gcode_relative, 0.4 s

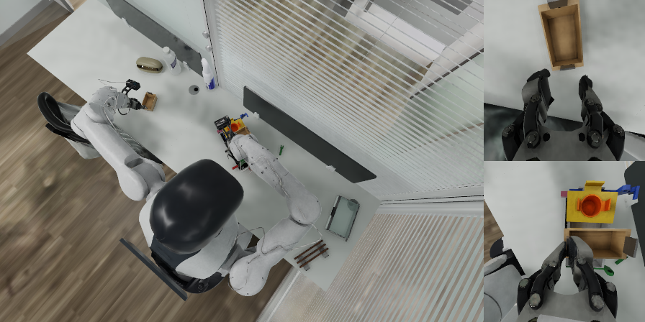R 377 158 271, 17 48 -86, 94 -35 -1, 3. L 230 750 96, 33 10 -94, 30 -95 0, 42. Camera 139 -96 1312, 17 13 -98, 63 -77 1

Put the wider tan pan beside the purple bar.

T1 G91 G1 X5.6 Y5.2 Z-3.2 A-0.3 B0.0 C-1.3 S0.0
T2 G91 G1 X0.0 Y0.0 Z0.0 A0.0 B0.0 C0.0 S43.5
